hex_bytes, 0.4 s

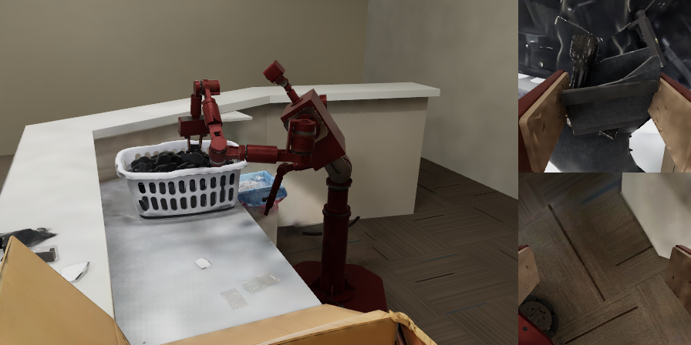R 49 1199 2589, -30 95 6, 16 -1 99, 74. L -288 587 1955, -11 96 25, 92 0 40, 43. Base. Camera 933, 0 34 94, 100 0 0

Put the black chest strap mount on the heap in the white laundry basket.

7F98037FF800800800000C8E7709A880C8717E9FFF800800800
